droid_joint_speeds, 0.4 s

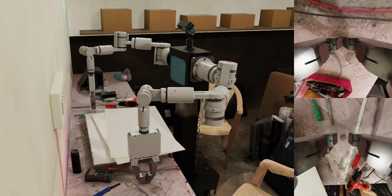R joints 3 61 0 -45 91 93 29, 604 -438 46, 0 -1 -100, -25 -97 1, 48. L joints -6 43 8 -76 -95 88 68, 553 562 4, -1 0 -100, -99 14 1, 15. Torso joints 169. Base. Camera 975 1635 876, -35 -87 -34, -93 37 0

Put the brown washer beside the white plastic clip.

[-0.04, 0.00, 0.00, -0.02, 0.00, -0.05, 0.01, 0.55, 0.00, 0.00, 0.00, 0.00, 0.00, 0.00, 0.00, 0.85, 0.000, 0.000, 0.000, 0.000]
